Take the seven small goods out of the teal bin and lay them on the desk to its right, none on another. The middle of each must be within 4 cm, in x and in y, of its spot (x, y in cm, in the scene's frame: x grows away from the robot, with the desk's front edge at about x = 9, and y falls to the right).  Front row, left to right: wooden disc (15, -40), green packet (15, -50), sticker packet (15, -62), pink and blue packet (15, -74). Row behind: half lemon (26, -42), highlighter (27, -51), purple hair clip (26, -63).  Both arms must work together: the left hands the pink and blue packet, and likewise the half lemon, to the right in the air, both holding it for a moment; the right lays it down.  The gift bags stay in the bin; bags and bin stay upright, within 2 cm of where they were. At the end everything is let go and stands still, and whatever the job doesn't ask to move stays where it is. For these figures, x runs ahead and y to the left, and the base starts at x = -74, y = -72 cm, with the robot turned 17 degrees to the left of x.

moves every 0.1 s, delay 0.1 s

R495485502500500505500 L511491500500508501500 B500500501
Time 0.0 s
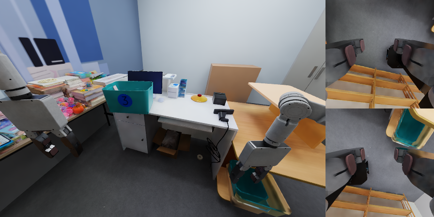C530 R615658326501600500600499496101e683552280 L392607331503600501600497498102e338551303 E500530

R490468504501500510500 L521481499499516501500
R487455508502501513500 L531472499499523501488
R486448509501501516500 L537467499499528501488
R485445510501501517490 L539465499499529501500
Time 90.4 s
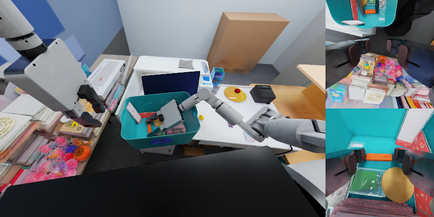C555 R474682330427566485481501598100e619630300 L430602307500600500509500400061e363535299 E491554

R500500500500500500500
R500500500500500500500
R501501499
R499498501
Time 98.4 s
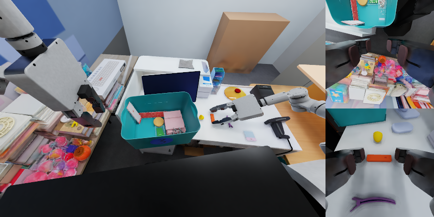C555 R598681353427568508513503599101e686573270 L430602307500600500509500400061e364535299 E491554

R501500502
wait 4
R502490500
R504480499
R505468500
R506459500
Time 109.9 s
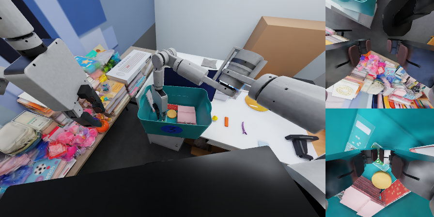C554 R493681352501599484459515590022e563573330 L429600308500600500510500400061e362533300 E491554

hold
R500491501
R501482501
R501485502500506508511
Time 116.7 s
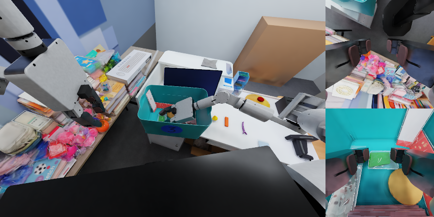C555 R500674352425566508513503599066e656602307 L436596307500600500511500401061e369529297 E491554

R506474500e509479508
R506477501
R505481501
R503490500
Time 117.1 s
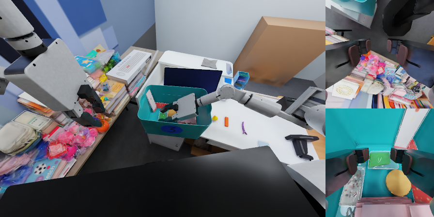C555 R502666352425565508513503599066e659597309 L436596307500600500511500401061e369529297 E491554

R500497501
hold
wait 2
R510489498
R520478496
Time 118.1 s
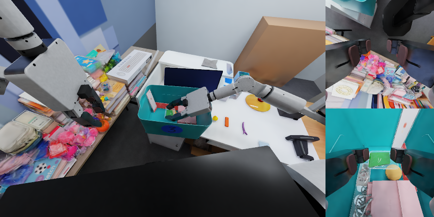C555 R516648349424565507513504599066e671584304 L436596307500600500511500401061e369529297 E491554

R542456497
R541456497500500499500
R541456497
R541456497
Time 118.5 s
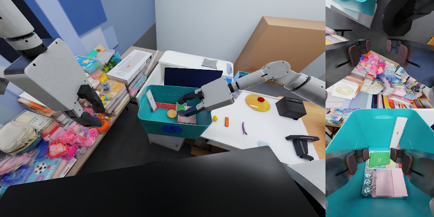C555 R533629346425566506512504599066e683568295 L436596307500600500511500401061e369529297 E491554

R543458496501500500500
R545460494
R548465492
R551469491
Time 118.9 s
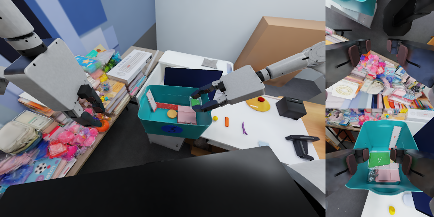C555 R553609341425565505510503599066e692553278 L436596307500600500511500401061e369529298 E491554

R553476489
R555481487
R557488485
R558493484e502487455
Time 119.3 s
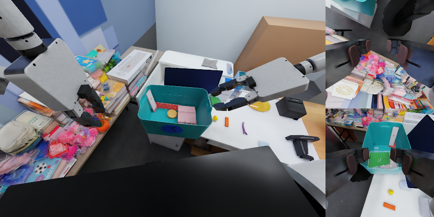C555 R574601336425565506510503599066e696544261 L436596307500600500511500401061e369529298 E491554

R557503483e499492459
R555510483
R550524484500503500500
R543536486499505499500
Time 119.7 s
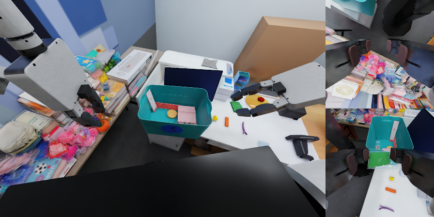C555 R598603329425565507511502599066e695539243 L436596307500600500511500401061e369529298 E491554

R532547488498507499500
R522554492499508499500
R515558493499508499500e496503481
R510559494499507499500e499507488
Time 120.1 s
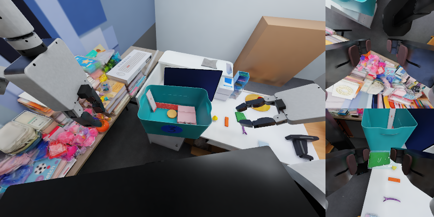C555 R611624325427567514521502598066e693535231 L436596307500600500511500401061e369529298 E491554

R507557495499506499500
R507559494499507499500
R506555495499505499500
R503552495
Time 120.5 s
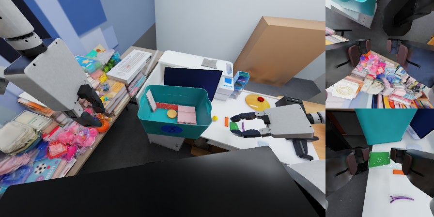C555 R614650323430568521531502595066e693537229 L436596307500600500511500401061e369529298 E491554

R501547497e507514518
R499542496e506514518
R499529501
R499522499
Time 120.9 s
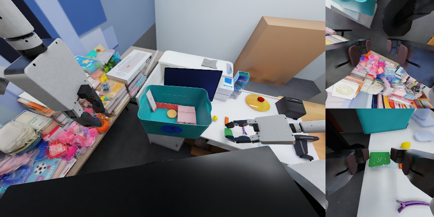C555 R615668322430568521532503595066e696541237 L436596307500600500511500401061e369529298 E491554

R499518499
R499516498e502506508
R499509499500501500510e501507500
R499500502501501500510
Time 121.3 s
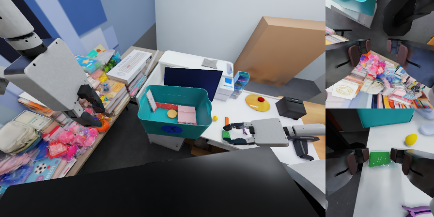C555 R615676322430568521532503595069e697543242 L436596307500600500511500401061e369529298 E491554

R500499500500500500510
R500500501500500500511
hold
Re500505496
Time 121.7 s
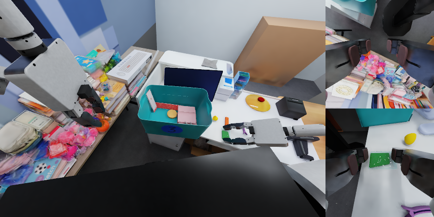C555 R615676322431569522532503595082e697543241 L436596307500600500511500401061e369529298 E491554

Re500505496
R500499502
hold
hold
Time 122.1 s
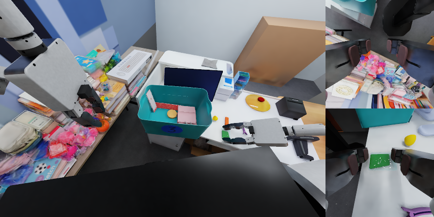C555 R615675323430568522532503595081e697544240 L436596307500600500511500401061e369529298 E491554

hold
hold
R502489499
R503479498
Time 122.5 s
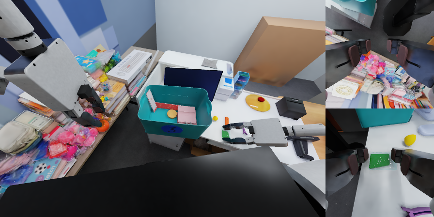C555 R615675322430569522532503595081e696545239 L436596307500600500511500401061e369529298 E491554

R505467500
R506457500
R505449502
R502444502
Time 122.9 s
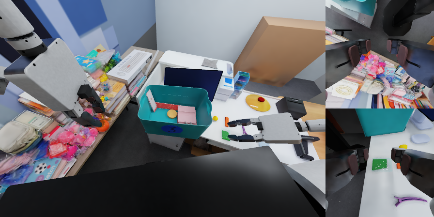C555 R617659322430568522532503595081e694545228 L436596307500600500511500401061e369529298 E491554

R500442503e493504478
R498442504e495505484
R496441504
R495442504
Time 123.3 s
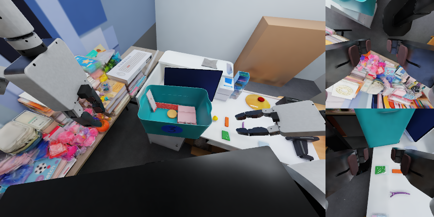C555 R615630322430568522532503595081e692545220 L436596307500600500511500401061e369529298 E491554

R487446508
R479449511
R468460515501489492509
R461471518501479484509e520504603
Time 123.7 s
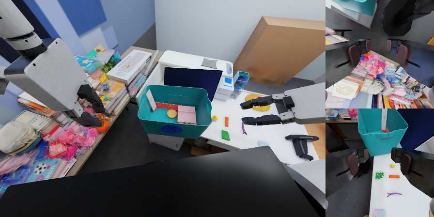C555 R609611325432570520530502595084e692545227 L436596307500600500511500401061e369529298 E491554

R451482522501477483500e508507629
R444488527502477484500
R440492526502477485500
R440494525502478485500
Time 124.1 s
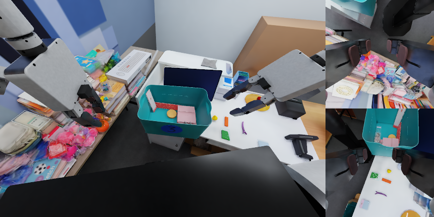C555 R588605334448586500498499600089e690546278 L436596307500600500511500401061e369529297 E491554

R441496524501479485510
R440496524500479485510
R440498523500478485500
R441500522501478484500
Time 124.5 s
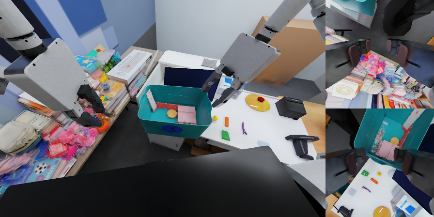C555 R562604347475596487464503593097e649540324 L435596307500600500511500401061e369529297 E491554

R444507520501478483500
R445512518500477482500
R450522515500484487500
R455529511500492493500
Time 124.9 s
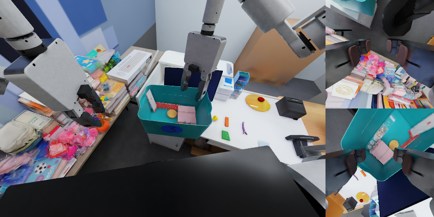C555 R541609355500599484440512579098e609532336 L435596307500600500511500401061e369529297 E491554

R465538509500496497500
R471544506
R478549503
R482551502
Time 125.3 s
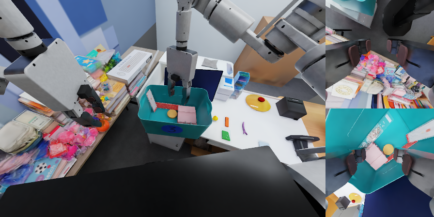C555 R527626359504599485437514576098e589537336 L436596307500600500511500401061e369529297 E491554

R484550501
R485548501
R488539501
R491531500
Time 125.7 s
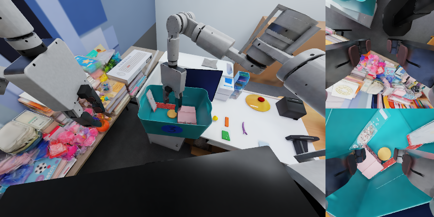C555 R519647359504599485437515576098e584547336 L436596307500600500511500401061e369529297 E491554

R496516500
R500503499
hold
hold
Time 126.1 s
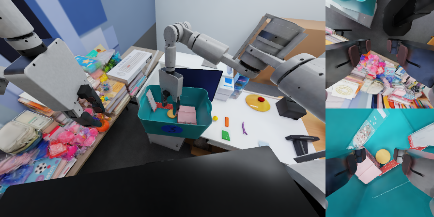C555 R517653359504599484437515576098e582551336 L436596307500600500511500401061e369529297 E491554

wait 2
R502508501500501499484
R503517500500501499484
R504520498500500500480
R505520498500500500481
R505520498500500500480
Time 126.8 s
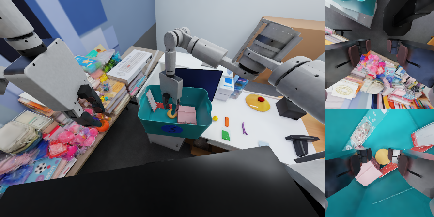C555 R519660359505599484437515576060e583555336 L436596307500600500511500401061e369529297 E491554

R504521498500500500483
R504521498500501499480
R504520498500501499483
R503518499
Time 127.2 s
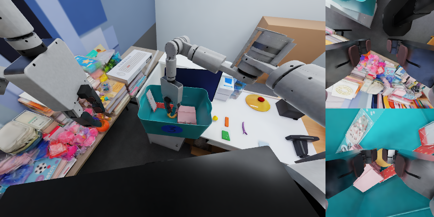C555 R520668358506599485438516577024e585559337 L435596307500600500511500401061e369529297 E491554

R501517500
R500512500
R500508499
R499505498
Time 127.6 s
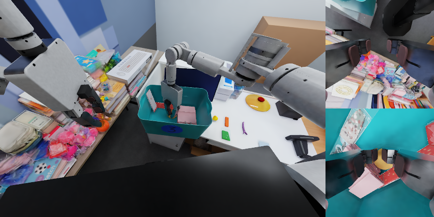C555 R521674358506599485438516577023e585562336 L435596307500600500511500401061e369529297 E491554

R497502497
R496501497
R495502497
R493501496
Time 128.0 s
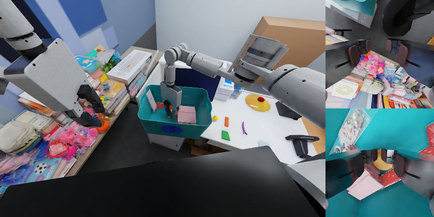C555 R519675358506599485439515577022e584563336 L436596307500600500511500401061e369529298 E491554

R491500494
R489501492
R489501492
R489500493
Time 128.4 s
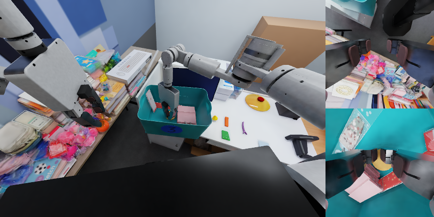C555 R516675355506599485439515577022e582563335 L436596307500600500511500401061e369529297 E491554

R489500493
R489500493
R500500500
R500500500
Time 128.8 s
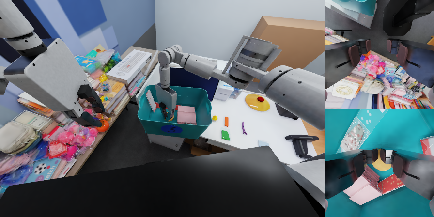C555 R512675352506599485438516577023e579563334 L435596307500600500511500401061e369529297 E491554

R497502499
R498500499
hold
R500492500
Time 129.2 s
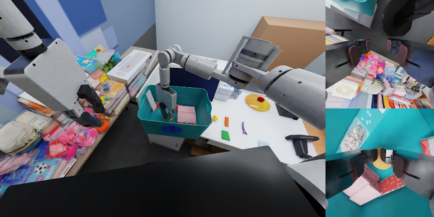C555 R512675353506599485439516577023e579563334 L435596307500600500511500401061e369529297 E491554

R500484501
R500487503501501500512
R499491505503501501512
R499494505504501502521
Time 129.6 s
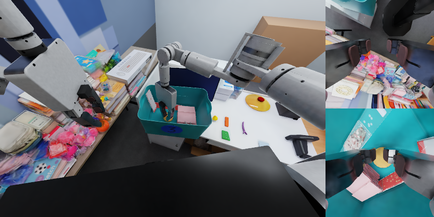C555 R512670353506599486439514578036e580561335 L435596307500600500511500401061e369529297 E491554

R501496505504502501521
R501497506504501501524
R500497507505501502518
R501498506505502502530
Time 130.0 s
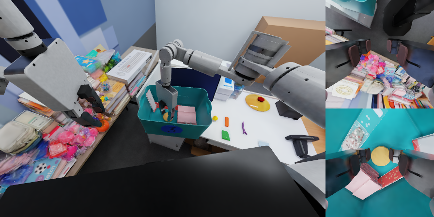C555 R511669354503600491440509580071e584560336 L435596307500600500511500401061e369529297 E491554

R501498506505501501525
R500502505503501501507
R500507503
R501505501
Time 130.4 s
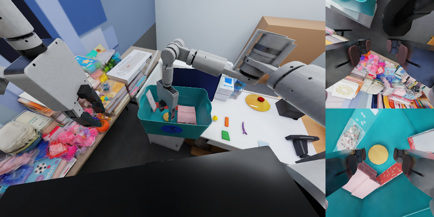C555 R511669357501600497441503581098e588560337 L435596307500600500511500401061e369529297 E491554

hold
hold
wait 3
R505495501501501500500
R510490502501503500500
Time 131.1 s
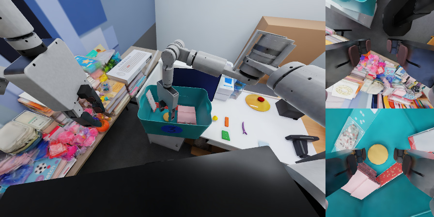C555 R512669357501600498442502582098e590560337 L435596307500600500511500401061e369529297 E491554

R510500502501508500500
R508509502501513500500
R504506501500507500500
R501502500
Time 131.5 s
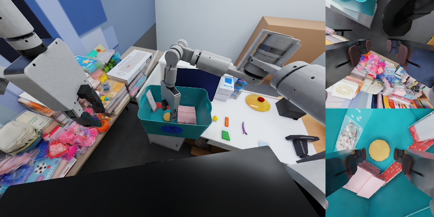C555 R515670358501600499453501588098e593560338 L435596307500600500511500401061e369529297 E491554

hold
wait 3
R499503500500495500500
R499506499500490500500
R499510499499492499500
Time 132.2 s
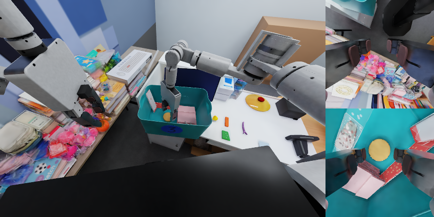C555 R515671358501600499446501584098e593561338 L435596307500600500511500401061e369529297 E491554

R499513499499494499500
R499512499500497500500
R500512499
R500509500
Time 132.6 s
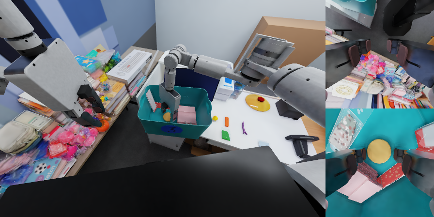C555 R515676358501600498442502581098e592563338 L435596307500600500511500401061e369529297 E491554

R500507500
R500504500500500500492
R500502500500500500492
R500501500500500500492
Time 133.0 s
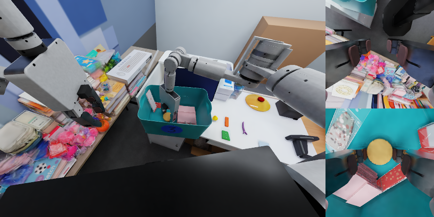C555 R515678358501600498442502581089e592564337 L435596307500600500511500401061e369529297 E491554

R500500500500500500493
R500500499500500500505
hold
R500498500
